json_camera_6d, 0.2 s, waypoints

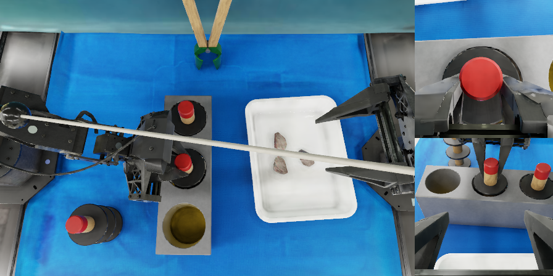R 176 8 398, -92 16 35, -6 -96 29, 67. L -43 51 541, 72 26 65, -8 95 -30, 28. Camera 676, -1 -29 -96
{"right": {"position": [0.176, 0.008, 0.398], "rotation": [-0.382, -0.243, -0.892, -0.061, -0.956, 0.287], "gripper": 0.067}, "left": {"position": [-0.043, 0.051, 0.541], "rotation": [0.693, -0.163, -0.703, -0.075, 0.952, -0.295], "gripper": 0.028}}

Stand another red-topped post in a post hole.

{"right": {"position": [0.176, 0.007, 0.398], "rotation": [-0.381, -0.243, -0.892, -0.060, -0.956, 0.286], "gripper": 0.067}, "left": {"position": [-0.043, 0.053, 0.545], "rotation": [0.702, -0.158, -0.694, -0.076, 0.953, -0.295], "gripper": 0.000}}
